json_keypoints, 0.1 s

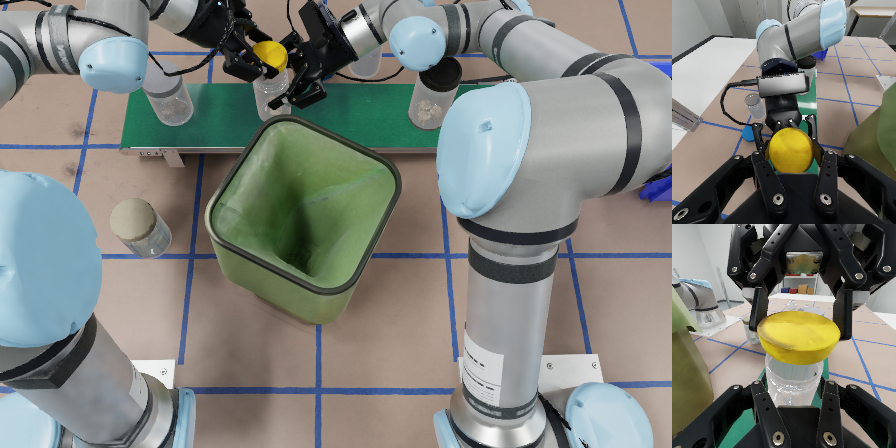R 585 89 141, -30 84 -45, 94 33 0, 65. L 590 78 226, 11 -66 -75, -99 -17 0, 67. Camera 0 -5 926, 38 -3 -93, -2 -100 3
{"right": {"points": [620.7, -11.5, 195.9, 545.0, 75.2, 141.6, 624.9, 103.5, 141.4]}, "left": {"points": [576.6, 156.6, 315.1, 547.4, 70.2, 225.8, 632.7, 85.1, 225.5]}}

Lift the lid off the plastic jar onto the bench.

{"right": {"points": [620.9, -11.3, 196.1, 564.1, 82.0, 141.8, 606.4, 97.0, 141.7]}, "left": {"points": [576.7, 156.6, 317.3, 567.2, 73.7, 228.1, 612.9, 81.7, 227.8]}}
